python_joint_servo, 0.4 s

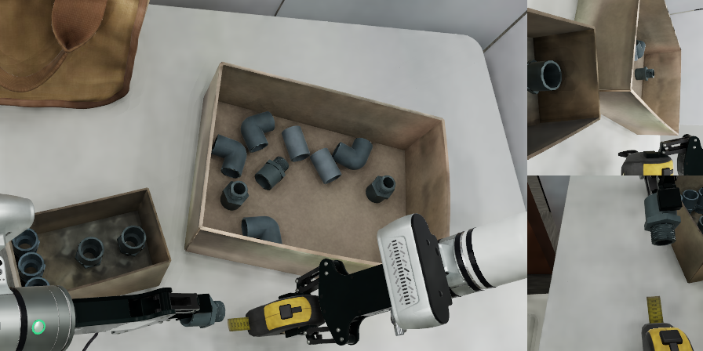R joints 21 97 -104 -91 -108 -82 112, 267 -104 95, -2 56 -83, 100 5 0, 32. L joints -8 -109 97 77 85 73 -174, 272 28 148, 10 -90 -42, -1 -42 91, 24. Camera 127 190 855, 35 -32 -88, -13 -95 29
right.servo_j([0.359, 1.693, -1.816, -1.581, -1.886, -1.436, 1.954])
right.gripper.move(0.032)
left.servo_j([-0.145, -1.902, 1.699, 1.340, 1.485, 1.281, -3.035])
left.gripper.move(0.024)

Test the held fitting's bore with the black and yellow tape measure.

right.servo_j([0.355, 1.695, -1.693, -1.476, -1.696, -1.485, 1.789])
right.gripper.move(0.000)
left.gripper.move(0.000)
